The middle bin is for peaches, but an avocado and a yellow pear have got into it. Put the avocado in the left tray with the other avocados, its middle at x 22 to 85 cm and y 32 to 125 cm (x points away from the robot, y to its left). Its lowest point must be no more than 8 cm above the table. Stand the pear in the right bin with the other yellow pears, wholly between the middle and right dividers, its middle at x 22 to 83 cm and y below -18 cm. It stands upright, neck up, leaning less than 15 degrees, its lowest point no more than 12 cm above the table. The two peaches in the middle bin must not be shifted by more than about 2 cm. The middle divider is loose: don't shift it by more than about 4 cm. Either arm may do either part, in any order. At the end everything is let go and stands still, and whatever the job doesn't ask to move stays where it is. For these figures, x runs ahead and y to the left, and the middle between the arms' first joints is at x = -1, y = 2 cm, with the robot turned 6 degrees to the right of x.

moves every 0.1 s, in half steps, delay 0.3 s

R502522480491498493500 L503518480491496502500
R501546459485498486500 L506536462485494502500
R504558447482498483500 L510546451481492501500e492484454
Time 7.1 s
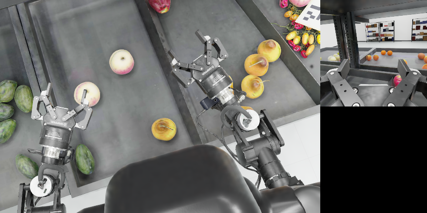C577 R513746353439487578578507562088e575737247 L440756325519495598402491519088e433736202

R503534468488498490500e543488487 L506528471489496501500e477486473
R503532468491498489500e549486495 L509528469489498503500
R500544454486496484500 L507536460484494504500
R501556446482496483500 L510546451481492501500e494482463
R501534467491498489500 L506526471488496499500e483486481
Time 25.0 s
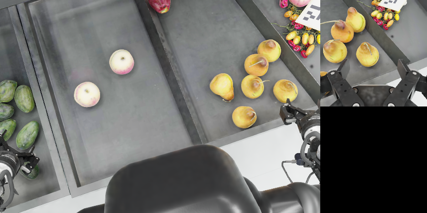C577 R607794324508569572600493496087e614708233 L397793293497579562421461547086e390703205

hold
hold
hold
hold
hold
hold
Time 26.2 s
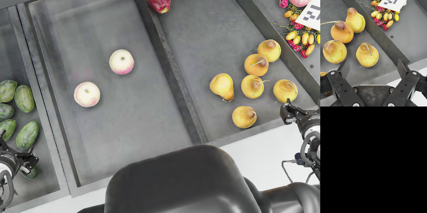C577 R607794324508569572600493496087e614708233 L397793292497579562421460547086e390703204

done
